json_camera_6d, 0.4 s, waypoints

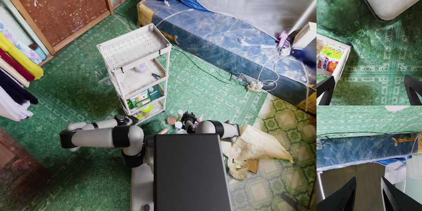R 246 54 1341, 22 -57 79, -94 -34 2, 33. L -198 158 1196, -3 45 89, -55 74 -39, 89. Camera 1494, 0 -46 -89
{"right": {"position": [0.246, 0.054, 1.341], "rotation": [-0.257, 0.749, 0.611, -0.941, -0.338, 0.019], "gripper": 0.033}, "left": {"position": [-0.198, 0.158, 1.196], "rotation": [0.833, 0.506, -0.225, -0.553, 0.737, -0.390], "gripper": 0.089}}

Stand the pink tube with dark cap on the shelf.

{"right": {"position": [0.331, 0.114, 1.436], "rotation": [-0.323, 0.695, 0.642, -0.719, -0.622, 0.311], "gripper": 0.033}, "left": {"position": [-0.198, 0.158, 1.195], "rotation": [0.832, 0.506, -0.225, -0.553, 0.736, -0.390], "gripper": 0.089}}
